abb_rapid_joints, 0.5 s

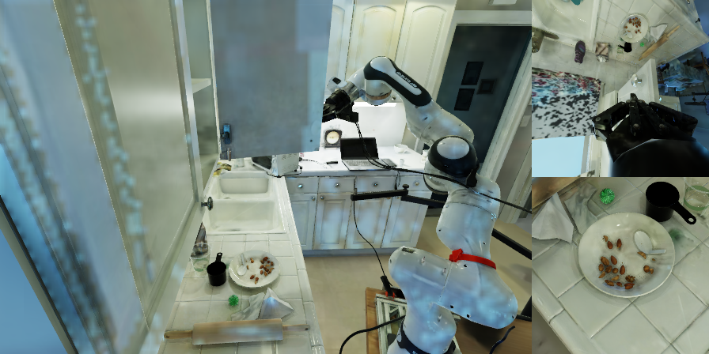R joints 66 -49 -87 -60 6 80 -73, 406 -430 573, 61 58 -53, -70 72 -2, 0. Camera 286 568 792, 27 -87 -41, -96 -29 0
MoveAbsJ [66.2,-49.1,-87.3,-60.4,6.1,79.5,-73.1], vmax, fine, tool0;
g_MoveTo 0.0;

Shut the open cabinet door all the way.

MoveAbsJ [48.2,-48.6,-75.9,-80.8,9.2,85.2,-73.4], vmax, fine, tool0;
